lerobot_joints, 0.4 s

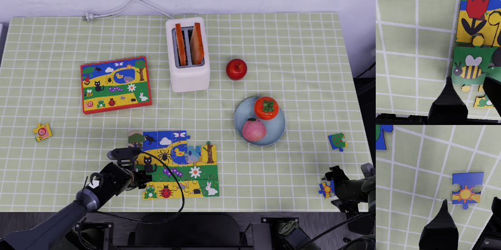R joints -52 84 -35 0 45 24, 132 -464 35, 0 -2 -100, -97 -25 0, 67. L joints -35 87 -36 2 42 -41, 176 174 19, -1 0 -100, 6 -100 0, 49. Camera 149 -3 848, 25 -1 -97, -2 -100 0
{"right_j1.pos": -51.6, "right_j2.pos": 83.9, "right_j3.pos": -34.9, "right_j4.pos": 0.3, "right_j5.pos": 44.7, "right_j6.pos": 24.2, "right_grip.pos": 67, "left_j1.pos": -35.4, "left_j2.pos": 86.8, "left_j3.pos": -35.9, "left_j4.pos": 1.7, "left_j5.pos": 41.6, "left_j6.pos": -41.3, "left_grip.pos": 49}

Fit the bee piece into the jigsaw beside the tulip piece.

{"right_j1.pos": -52.0, "right_j2.pos": 84.9, "right_j3.pos": -34.4, "right_j4.pos": 0.9, "right_j5.pos": 44.1, "right_j6.pos": 24.2, "right_grip.pos": 68, "left_j1.pos": -35.4, "left_j2.pos": 86.5, "left_j3.pos": -36.0, "left_j4.pos": 1.7, "left_j5.pos": 41.6, "left_j6.pos": -41.2, "left_grip.pos": 43}
